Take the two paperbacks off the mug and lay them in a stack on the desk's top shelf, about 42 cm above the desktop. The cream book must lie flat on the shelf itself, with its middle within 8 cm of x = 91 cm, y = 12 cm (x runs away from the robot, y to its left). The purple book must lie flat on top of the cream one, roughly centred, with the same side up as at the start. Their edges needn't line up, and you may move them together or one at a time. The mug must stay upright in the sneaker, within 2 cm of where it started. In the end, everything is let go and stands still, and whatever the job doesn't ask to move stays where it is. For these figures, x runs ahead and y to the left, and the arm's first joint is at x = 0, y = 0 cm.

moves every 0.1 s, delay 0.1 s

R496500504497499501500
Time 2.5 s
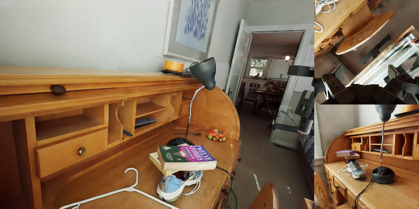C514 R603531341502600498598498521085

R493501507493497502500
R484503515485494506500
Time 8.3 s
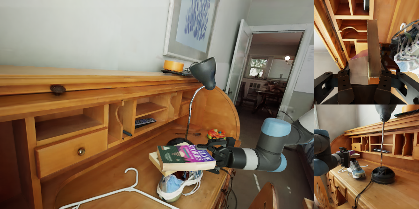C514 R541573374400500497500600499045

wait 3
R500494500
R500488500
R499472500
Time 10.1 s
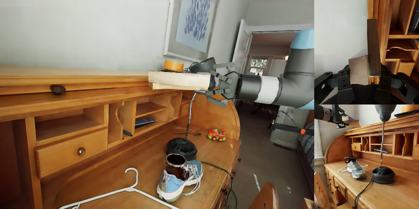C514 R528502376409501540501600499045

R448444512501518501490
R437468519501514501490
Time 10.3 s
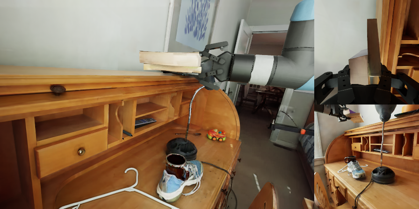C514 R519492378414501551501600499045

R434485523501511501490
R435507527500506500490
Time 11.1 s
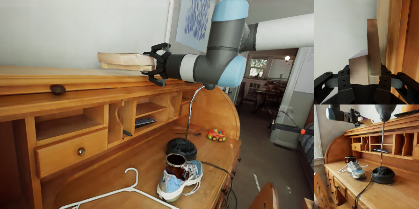C514 R486500392420501559500600500045

R497510502
R499505500
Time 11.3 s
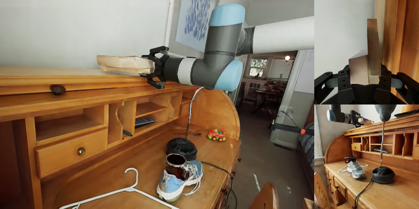C514 R485502393420500559500600500045

R499503500
hold
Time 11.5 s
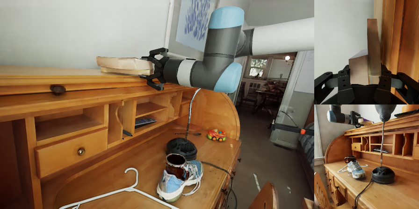C514 R485503393420500559500600500045

hold
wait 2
R500500500500500500540
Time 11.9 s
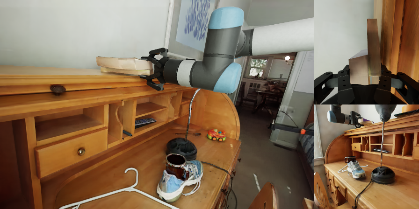C514 R485503393420500559500600500045

R500500500500500500540
R500500500500500500540
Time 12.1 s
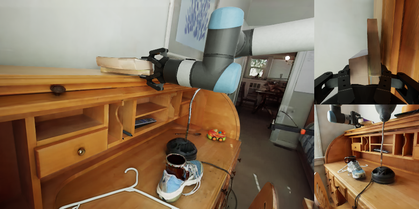C514 R485503393420500559500600500051

R500500500500500500534
R500500500500500500523
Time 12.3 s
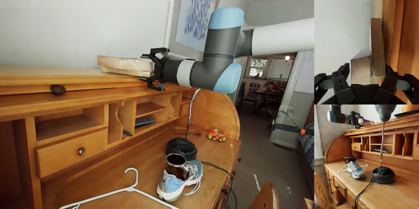C514 R485503393420500559500600500073

R500500500500500500512
hold
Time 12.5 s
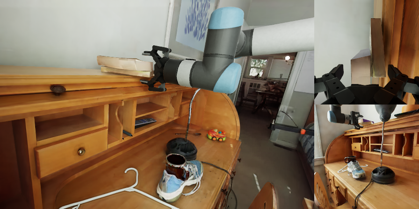C514 R485503393420500559500600500085

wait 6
R505500496
R510500493
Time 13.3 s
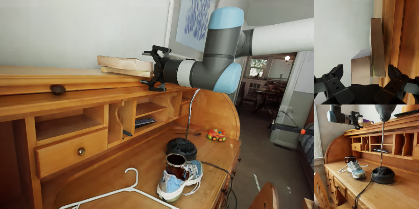C514 R485503393420500559500600500085

R518498484
R523493478
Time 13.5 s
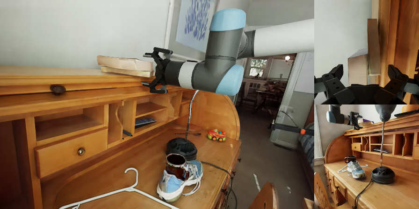C514 R487505391420501559501600499085

R519487470
R511482466
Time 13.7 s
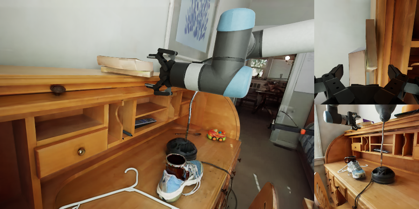C514 R491505386420501559501600499085

R495477462501506501500
R485473461501511501500
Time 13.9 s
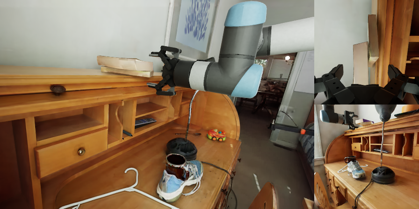C514 R491502379420501561501600499085

R469471466501518501500
R462474473500522501500
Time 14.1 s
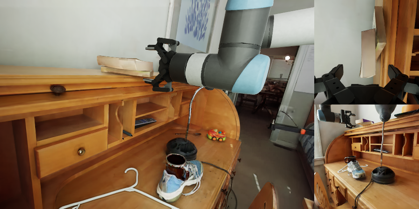C514 R486497373427500568500600500085

R455479487500523500500
R456482497500522500500
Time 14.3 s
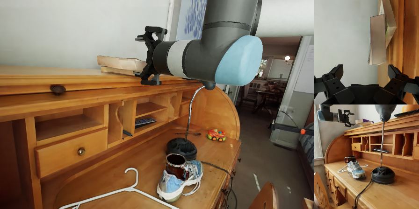C514 R480494370436500577500600500085

R459489512500516500500
R463492519500511500500
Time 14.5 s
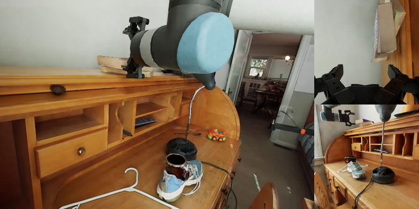C514 R470490370449500586500600500085

R474497521500505500500
R482499518
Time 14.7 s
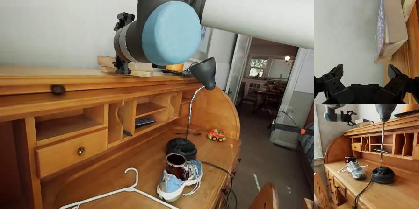C514 R464489374452500588500600500085

R494500511
R498500506
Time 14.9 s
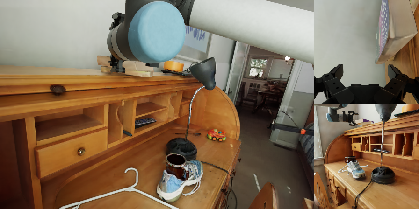C514 R462489376452500588500600500085

R501500502
R501498502
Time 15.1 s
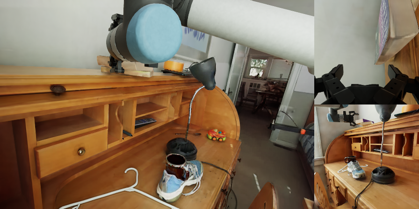C514 R462490376452500588500600500085

R501498501
R501499501
